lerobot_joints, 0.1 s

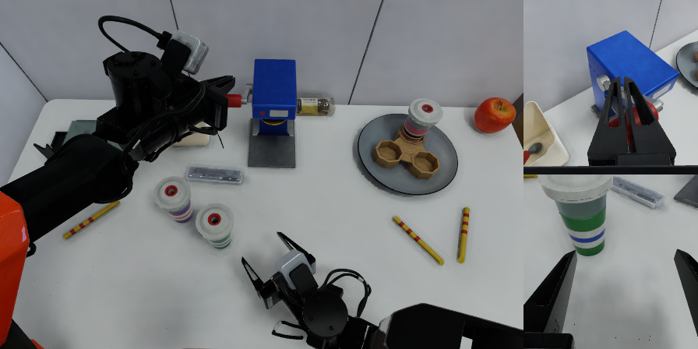R joints 65 115 -18 -83 -27 6, 238 3 76, 77 60 -22, 61 -79 0, 76. L joints -29 107 -85 -9 -6 1, 454 66 268, 79 -55 -26, -57 -82 0, 3. Camera 56 0 656, 50 2 -86, 3 -100 0
{"right_j1.pos": 64.9, "right_j2.pos": 114.8, "right_j3.pos": -17.7, "right_j4.pos": -83.3, "right_j5.pos": -26.7, "right_j6.pos": 6.1, "right_grip.pos": 81, "left_j1.pos": -29.5, "left_j2.pos": 106.8, "left_j3.pos": -84.6, "left_j4.pos": -9.2, "left_j5.pos": -5.8, "left_j6.pos": 1.4, "left_grip.pos": 3}

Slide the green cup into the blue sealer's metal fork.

{"right_j1.pos": 68.3, "right_j2.pos": 116.6, "right_j3.pos": -20.0, "right_j4.pos": -82.6, "right_j5.pos": -28.5, "right_j6.pos": 6.5, "right_grip.pos": 82, "left_j1.pos": -29.5, "left_j2.pos": 106.8, "left_j3.pos": -84.6, "left_j4.pos": -9.2, "left_j5.pos": -5.8, "left_j6.pos": 1.4, "left_grip.pos": 2}
